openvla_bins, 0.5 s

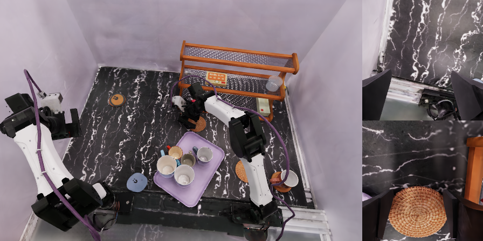R 35 -1 1013, -51 32 80, 23 -85 48, 72. L -430 49 740, -10 0 100, 98 -15 10, 89. Camera 893, 1 -50 -86

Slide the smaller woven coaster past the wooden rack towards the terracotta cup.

184 141 122 128 137 142 205 128 128 128 128 128 128 255
